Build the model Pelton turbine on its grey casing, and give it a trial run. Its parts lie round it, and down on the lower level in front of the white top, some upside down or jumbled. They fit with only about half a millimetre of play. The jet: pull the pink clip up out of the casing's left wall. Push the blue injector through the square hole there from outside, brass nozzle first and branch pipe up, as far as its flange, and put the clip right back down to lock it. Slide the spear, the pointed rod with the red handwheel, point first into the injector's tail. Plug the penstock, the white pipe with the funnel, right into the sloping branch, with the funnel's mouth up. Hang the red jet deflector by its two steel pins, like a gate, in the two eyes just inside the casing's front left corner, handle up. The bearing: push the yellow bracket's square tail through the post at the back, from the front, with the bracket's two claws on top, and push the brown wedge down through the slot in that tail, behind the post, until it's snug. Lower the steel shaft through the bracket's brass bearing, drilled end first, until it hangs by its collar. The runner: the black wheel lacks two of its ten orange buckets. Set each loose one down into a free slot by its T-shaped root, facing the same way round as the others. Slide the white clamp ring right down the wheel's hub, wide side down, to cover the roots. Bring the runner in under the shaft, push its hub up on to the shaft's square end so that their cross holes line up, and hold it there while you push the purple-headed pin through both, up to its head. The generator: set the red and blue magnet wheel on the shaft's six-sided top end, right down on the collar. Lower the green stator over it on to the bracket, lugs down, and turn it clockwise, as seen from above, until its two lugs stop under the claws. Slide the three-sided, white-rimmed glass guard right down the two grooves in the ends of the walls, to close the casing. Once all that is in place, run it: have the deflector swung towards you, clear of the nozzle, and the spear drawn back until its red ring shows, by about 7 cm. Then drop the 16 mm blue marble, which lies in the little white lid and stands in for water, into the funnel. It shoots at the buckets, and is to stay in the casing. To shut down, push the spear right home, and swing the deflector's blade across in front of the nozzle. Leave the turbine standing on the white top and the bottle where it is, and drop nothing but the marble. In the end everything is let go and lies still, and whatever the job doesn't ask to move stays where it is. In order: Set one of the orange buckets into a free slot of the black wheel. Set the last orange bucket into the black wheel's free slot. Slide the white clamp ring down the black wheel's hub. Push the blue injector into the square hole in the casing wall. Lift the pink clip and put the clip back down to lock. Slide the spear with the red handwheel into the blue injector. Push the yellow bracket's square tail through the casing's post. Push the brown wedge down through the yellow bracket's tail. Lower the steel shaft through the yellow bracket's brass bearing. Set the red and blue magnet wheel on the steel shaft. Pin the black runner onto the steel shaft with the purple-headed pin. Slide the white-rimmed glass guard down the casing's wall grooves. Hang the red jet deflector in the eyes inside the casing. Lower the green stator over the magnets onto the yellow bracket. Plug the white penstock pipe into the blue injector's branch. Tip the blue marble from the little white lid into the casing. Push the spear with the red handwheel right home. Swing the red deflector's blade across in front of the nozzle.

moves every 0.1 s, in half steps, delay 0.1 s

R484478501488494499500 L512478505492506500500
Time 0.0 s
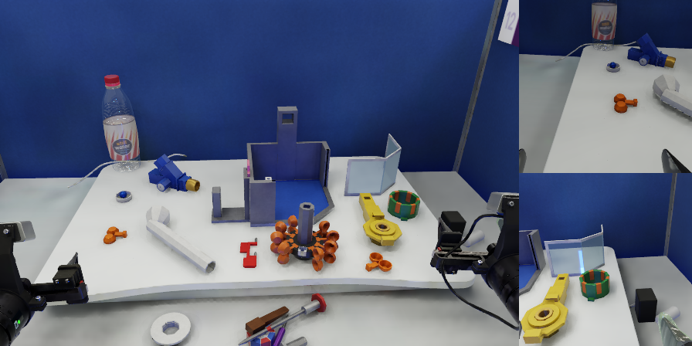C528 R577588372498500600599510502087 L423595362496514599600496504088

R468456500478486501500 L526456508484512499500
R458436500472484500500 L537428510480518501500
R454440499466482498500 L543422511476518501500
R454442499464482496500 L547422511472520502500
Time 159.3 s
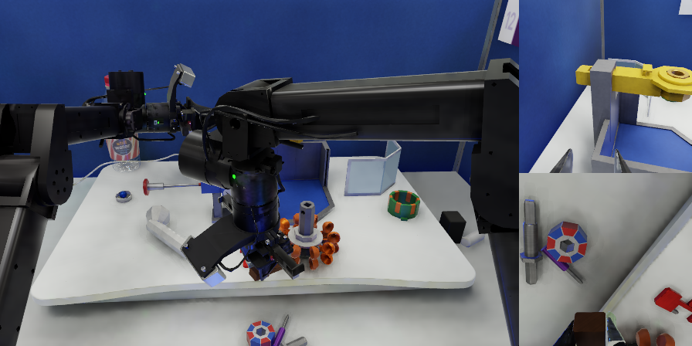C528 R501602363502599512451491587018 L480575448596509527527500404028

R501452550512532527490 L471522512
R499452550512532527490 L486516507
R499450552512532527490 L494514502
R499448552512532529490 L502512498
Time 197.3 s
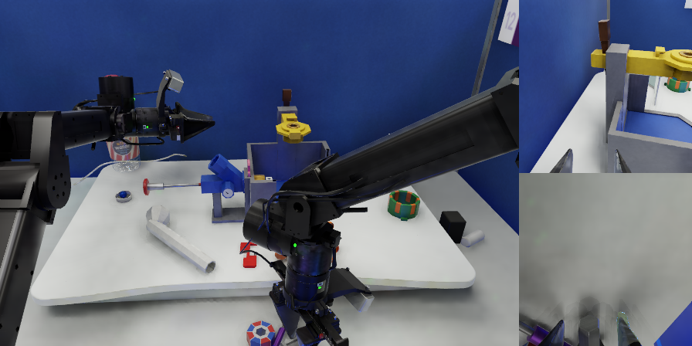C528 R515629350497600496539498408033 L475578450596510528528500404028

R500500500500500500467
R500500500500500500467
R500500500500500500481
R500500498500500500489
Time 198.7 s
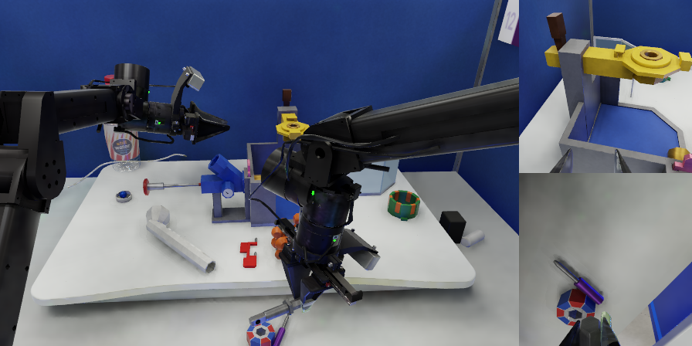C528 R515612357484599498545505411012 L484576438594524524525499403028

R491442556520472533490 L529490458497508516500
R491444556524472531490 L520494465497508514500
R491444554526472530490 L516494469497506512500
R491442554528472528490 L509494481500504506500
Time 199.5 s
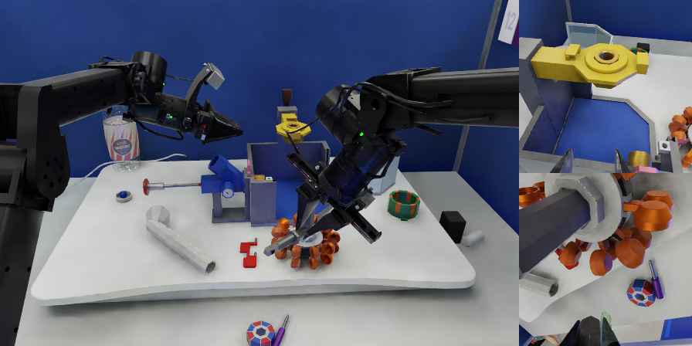C528 R516595376452587513562544435012 L491574430592535518519499402028

R491442552539474520490 L498494498
R491444550539474518490 L500494498
R491442550541474518490 L500496498
R491440548541474516490
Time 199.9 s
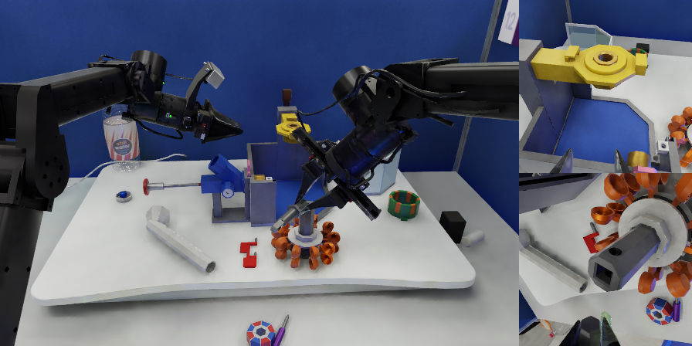C528 R515588385441578522565561455012 L491574429592535518519499402028

R491440548543474515490
R491440548543474515490
R491442546543474513490
R491444546545474511490
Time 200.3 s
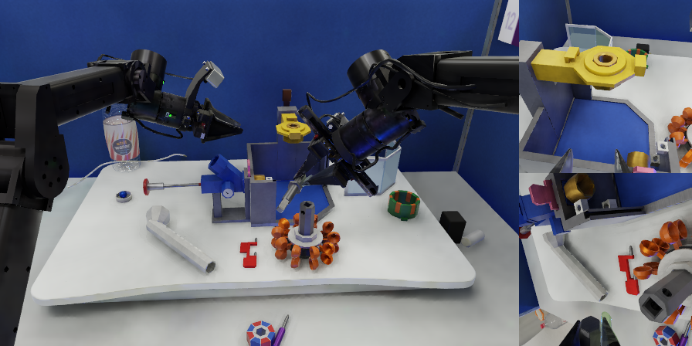C528 R515581393433568529565573479012 L491573429592535518519499402028

R491444546545476511490
R493444546546476509490
R493442544546476509490
R494442542548478507490
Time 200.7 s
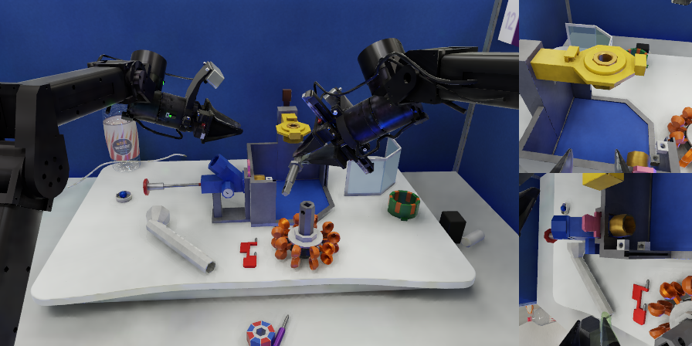C528 R515574401426557535563577509012 L491574429592535518519499402028

R494442542548478507490
R494442542548478507490
R496442542548478505490
R496442540550478503490
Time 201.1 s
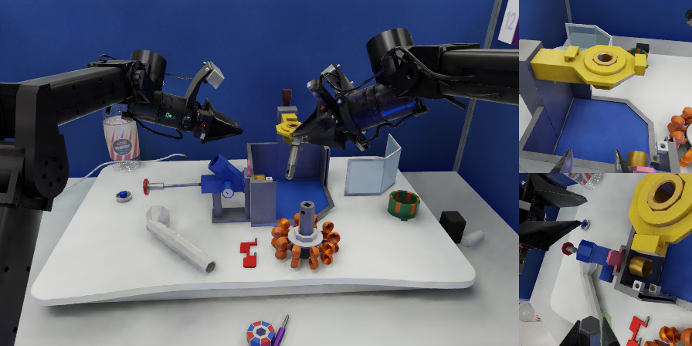C528 R515568408420547538559573534012 L491574429592535518519499402028

R496442538550480503490
R496442536550480503490
R496442536550480503490
R496442536550480501490
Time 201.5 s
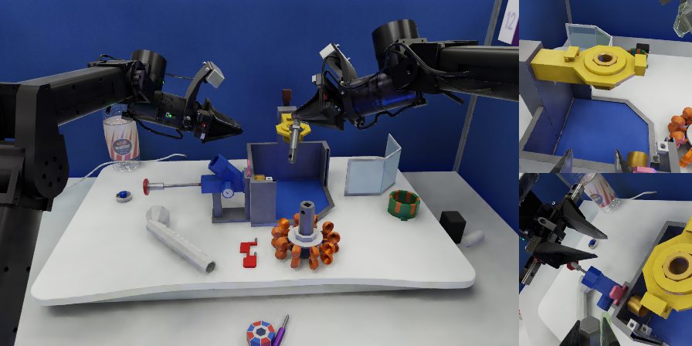C528 R515562415416537540554561558012 L491574429592535518519499402028

R498442536550482501490
R498442534550482501490
R498442534552482499490
R498442532552482499490
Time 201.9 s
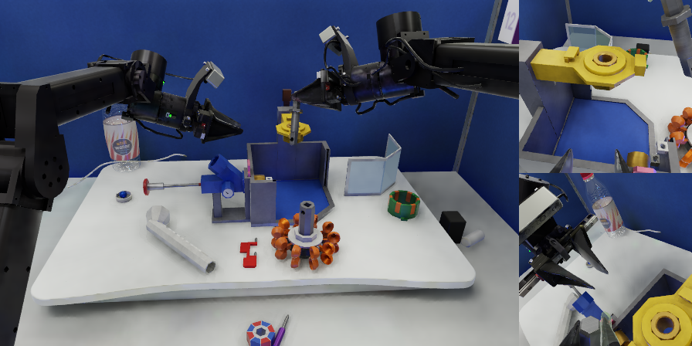C528 R515556422413528540549543576012 L491574429592535518519499402028

R498444530552484499490
R500446530550484499490
R500450530550484497490
R501460518536490498490
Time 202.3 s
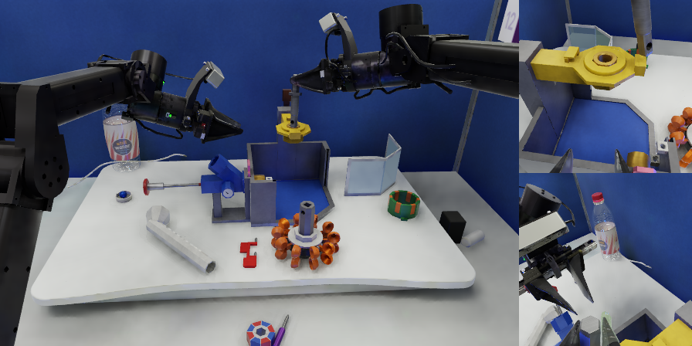C528 R515551428410520539543524587012 L491574429592535518519499402028

R499478512532492500490
R499486512530490500490
R501490512528492500490
R502492506520496501490
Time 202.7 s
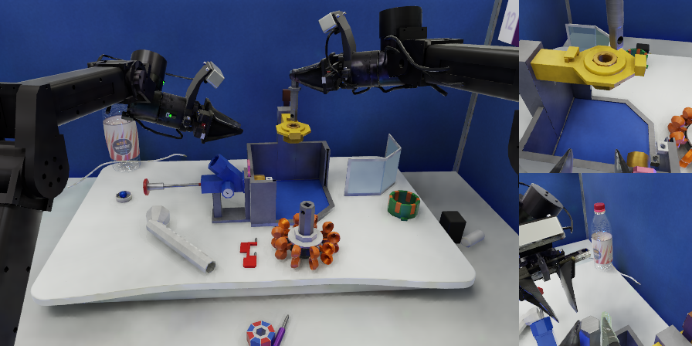C528 R515551431409516537539510592012 L491574429592535518519499402028

R500490500514496503490
R500492498510496503490
R500492498510496503490
R500496498510498501490
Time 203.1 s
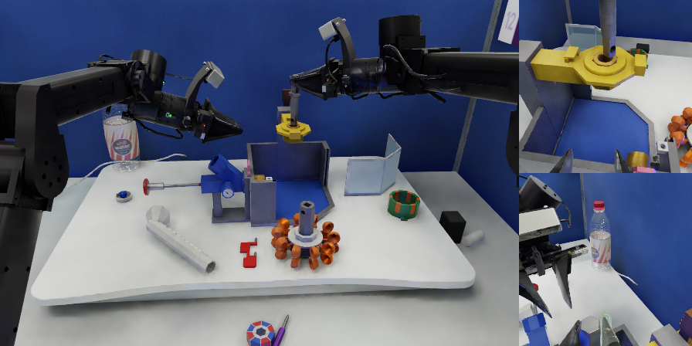C528 R515553432408515537538507592012 L491574429592535518519499402028

R500490500510498501490
R502488500508500500490
R502488500508500500490
R502488500506500500490
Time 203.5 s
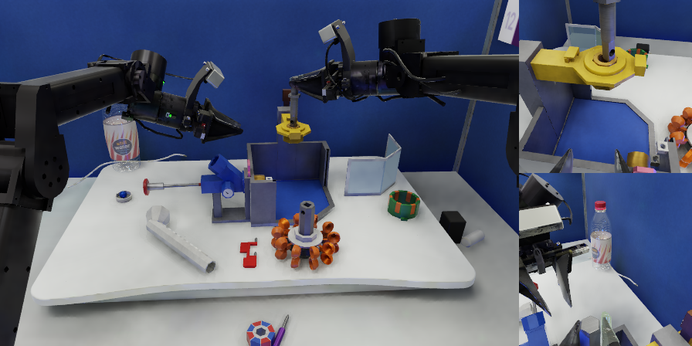C528 R515554432408514536537506593012 L491574429592535518519499402028

R502488500506500500490
R502488500
R502488500
R502490500
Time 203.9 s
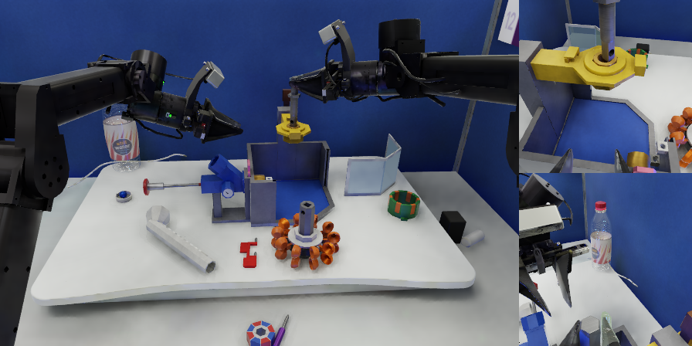C528 R515554432408514536537505593012 L491574429592535518519499402028

R502490500
R500490500
R500492500
R500494498
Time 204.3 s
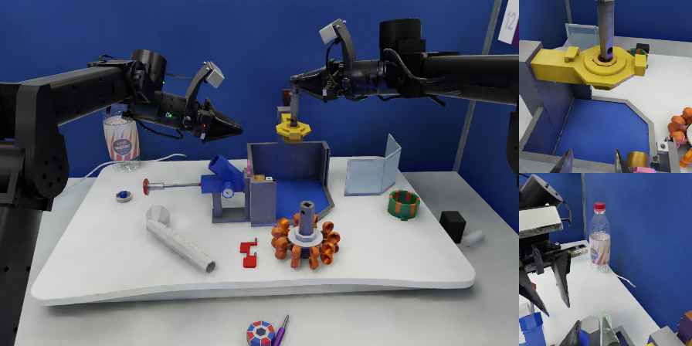C528 R515553432408514536537504593012 L491574429592535518519499402028

R500496498
hold
hold
hold
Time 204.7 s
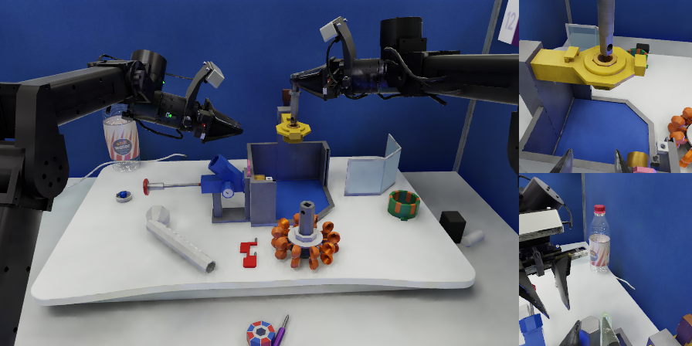C528 R515552432408513537537503593012 L491574429592535518519499402028

hold
R498504500500498500490
R498506498502496498490
R498506498
R498508500
R500510502
R500510502
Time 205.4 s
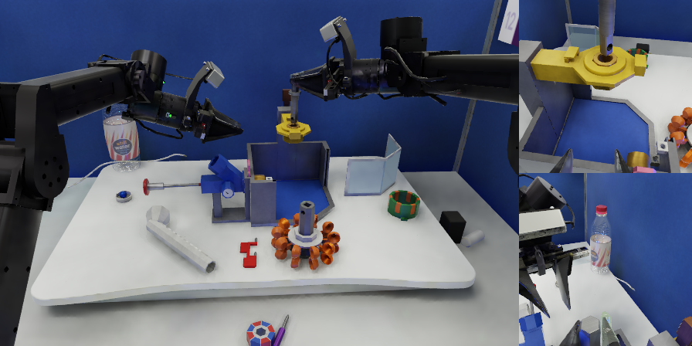C528 R515552431408513536536501593012 L491574429592535518519499402028

R500512502
R498512502
R498514502
R498514502
R500514502
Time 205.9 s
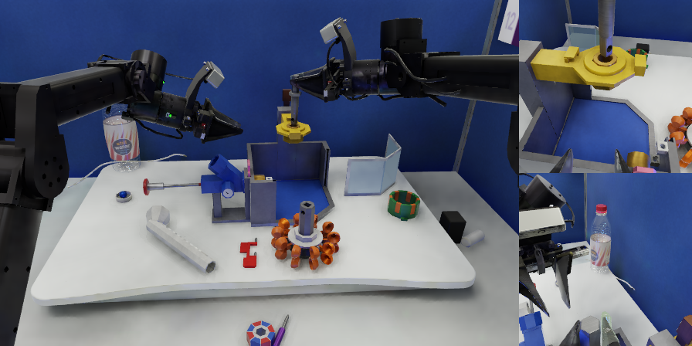C528 R515553432408513536536501593012 L491574429592535518519499402028

R498512500
R498512500
R498514502
R498514502
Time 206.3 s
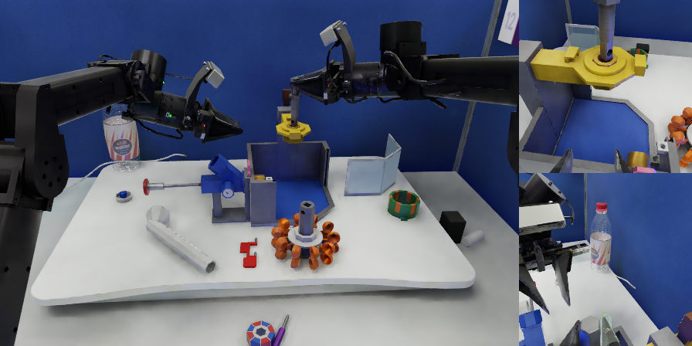C528 R515554431408513536536502593012 L491573429592535518519499402028

R498516502
R498520502
R498524502
R500522502
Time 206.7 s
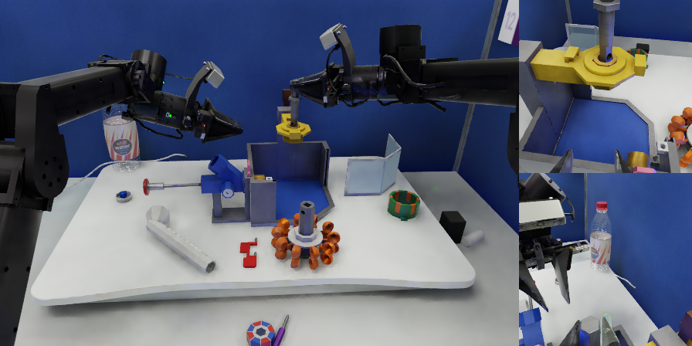C528 R515555431407513536536501593012 L491573429592535518519499402028

R500518502
R498516502
R500518502
R500518502
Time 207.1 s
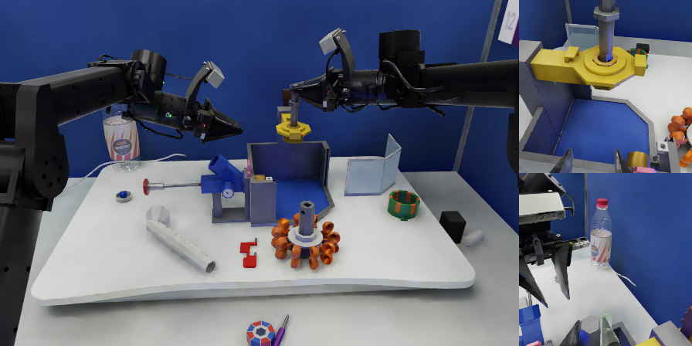C528 R515557431407513536536501593012 L491573429592535518519499402028

R498518502
R500522502
R500524502
R500526502
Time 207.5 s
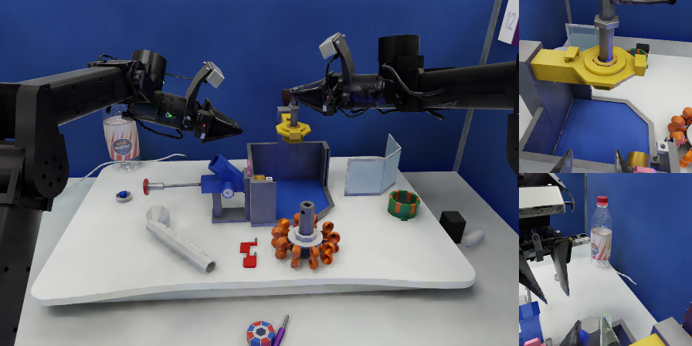C528 R515559431407513536536501593012 L491573429592535518519499402028

R500526502
R500524502
R500526502
R500526502
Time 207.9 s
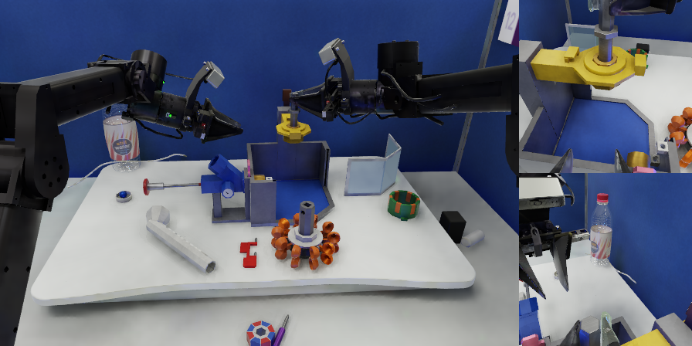C528 R515561431407513535536500593012 L491573429592535518519499402028

R500528502
R500530502
R500528502
R500528502
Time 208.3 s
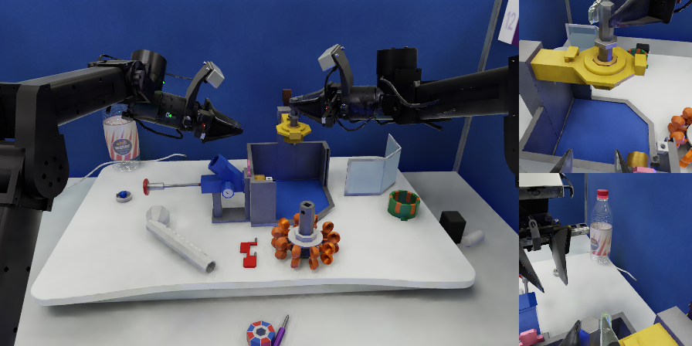C528 R515564431407513536536500593012 L491573429592535518519499402028

R500524502
R500522502
R500518502
R500516502
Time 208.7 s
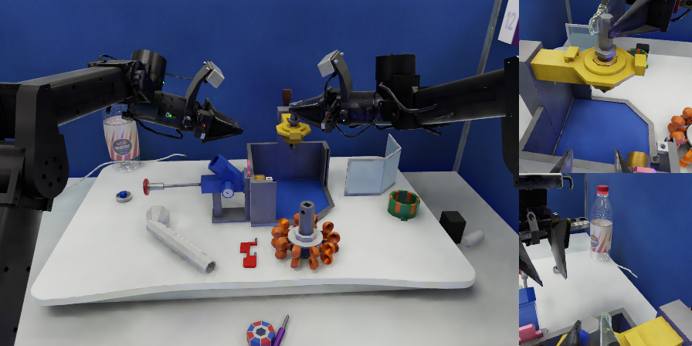C528 R515566432407513535536501593012 L491573429592535518519499402028

R500512502
R500512502
R500512502
R500512502
R500508500
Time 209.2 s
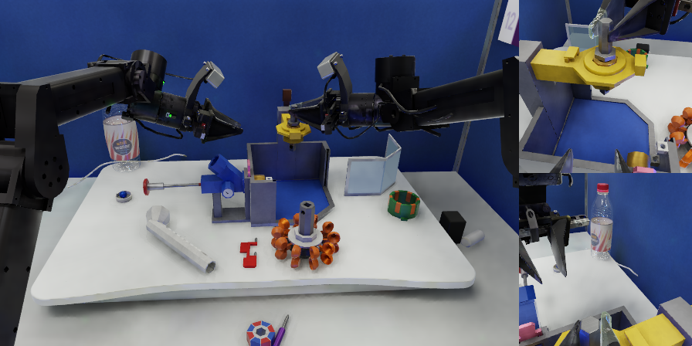C528 R515567432407513535536501593012 L491573429592535518519499402028

R500504500
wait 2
R500502500498500500540
R500502500500500500540
R525500489500500500537
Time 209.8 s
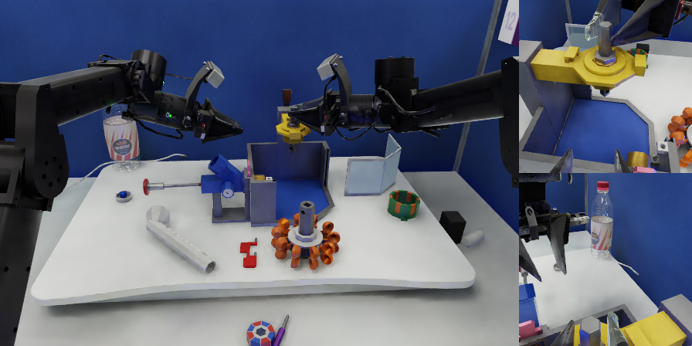C528 R515568432407513535536501593040 L491573429592535518519499402028

R547496479500500498518
R543500454500502496505
R522508433500502496500
R508512438498502496500
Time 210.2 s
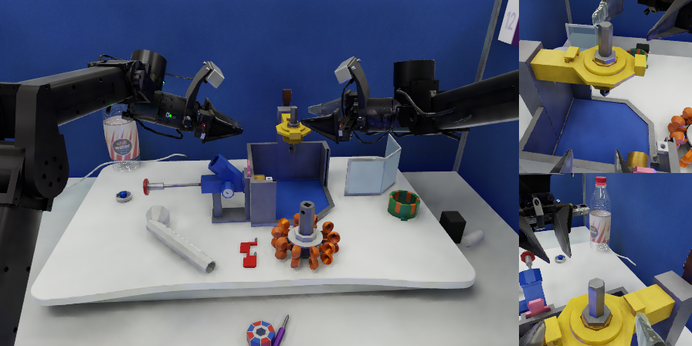C528 R523569426408515537537502593057 L491573429592535518519499402028

R499514442500504494500
R492518437502504492500
R486522435500504492500
R486522437500504492500
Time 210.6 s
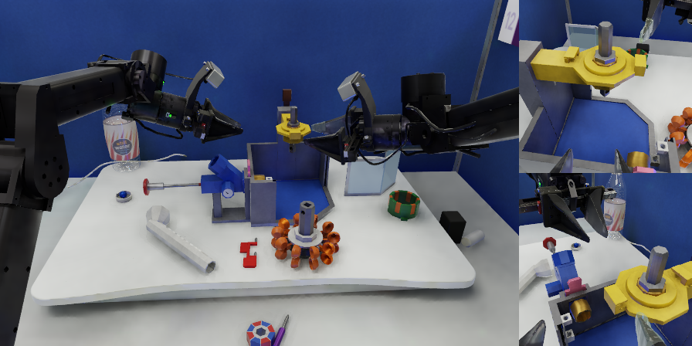C528 R522573413409519538539503592057 L491573429592535518519499402028

R488524435502504492500
R488524437502502492500
R488524437501502490500
R488526435499502490500
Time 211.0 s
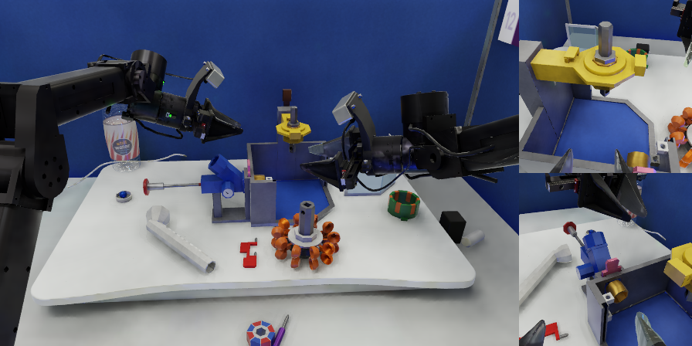C528 R519578398411524539540500592057 L491573429592535518519499402028

R488530437497502490500
R490536439495502488500
R490538437495502488500
R490538437495500488500
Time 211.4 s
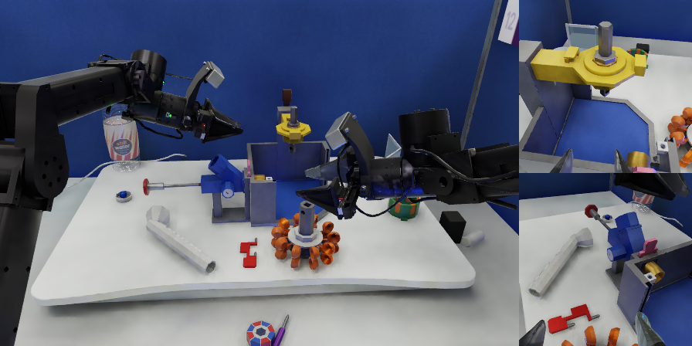C528 R517583387412529538540500592057 L491573429592535518519499402028

R490542439493500488500
R489546441489502485500
R491548443489502485500
R491552445487502483500
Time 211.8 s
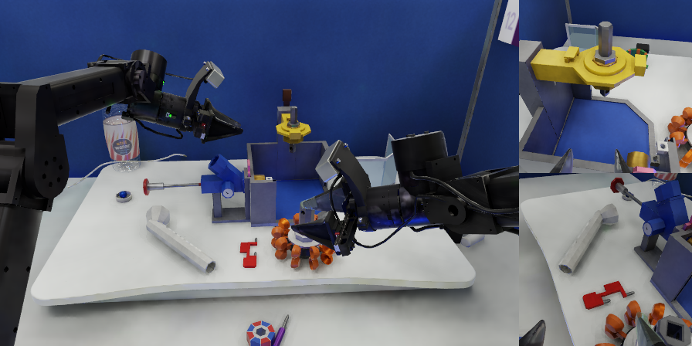C528 R515591373415539536539501592057 L491573429592535518519499402028

R491556445485502481500
R493556449485502481500
R495562452483504479500
R493566453483504477500
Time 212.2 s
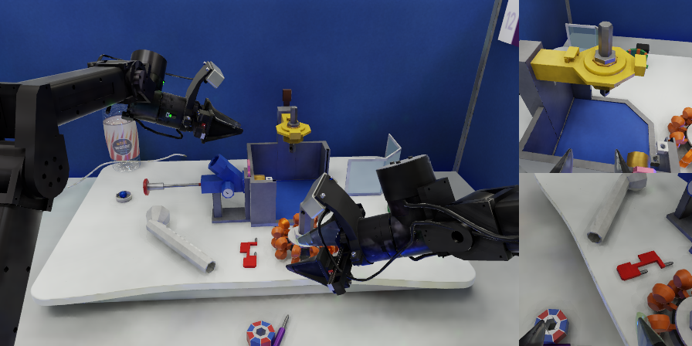C528 R512601363420551531539504592057 L491573429592535518519499402028

R494560460485504477500
R496558464489504477500
R498554466491504479500
R500546470491504481500
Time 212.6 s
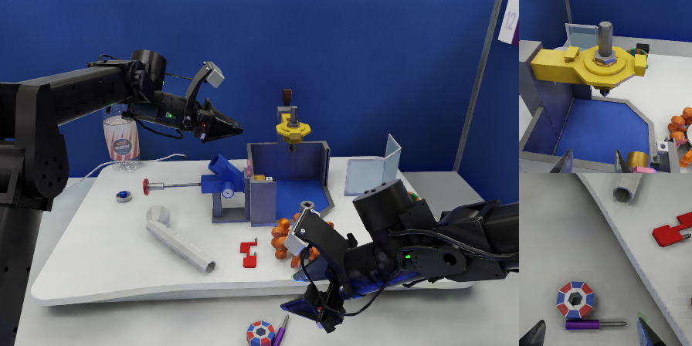C528 R511611355428563528539505592057 L491573429592535518519499402028

R497538480495502486500
R497534486497502488500
R497528490497502490500
R494520492498502494500
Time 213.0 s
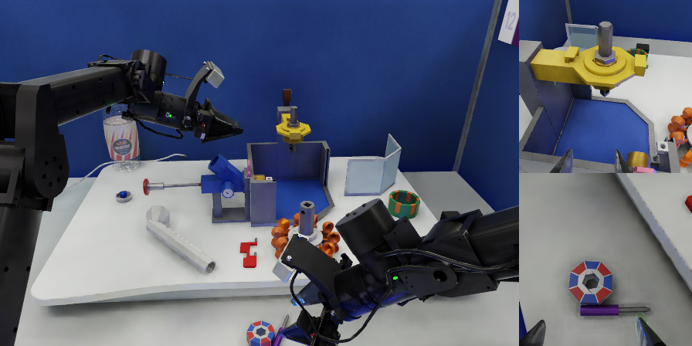C528 R510617352433570526540504592057 L491573429592535518519499402028

R492516498
R492514504
R492514506
R492514504
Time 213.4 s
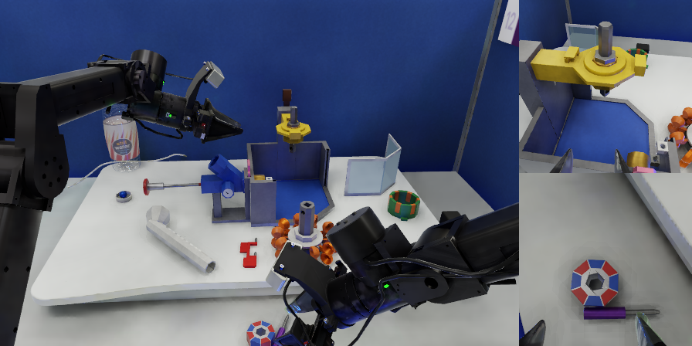C528 R509619351434571526540504591057 L491573429592535518519499402028

R492512502
R496506502
hold
hold
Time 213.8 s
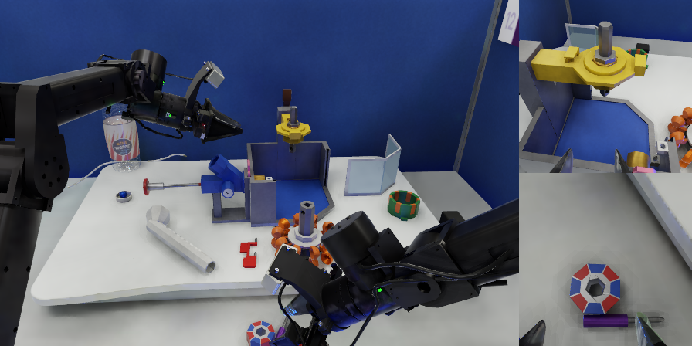C528 R507621352434570526540504592057 L491573429592535518519499402028

hold
R490514505
R479524509
R484514507
R483508509
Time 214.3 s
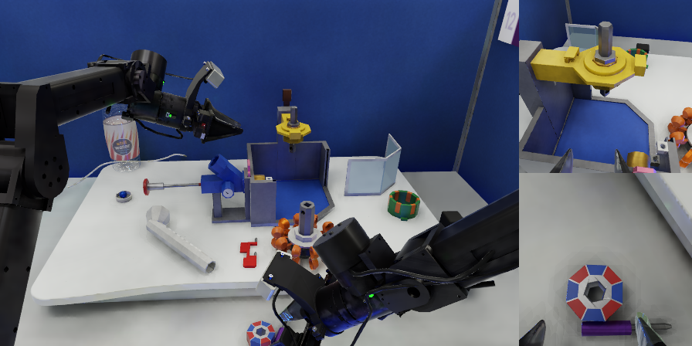C528 R506624352435572526540504591057 L491573429592535518519499402028

R483510509
R486510507
R486508507
R488508507
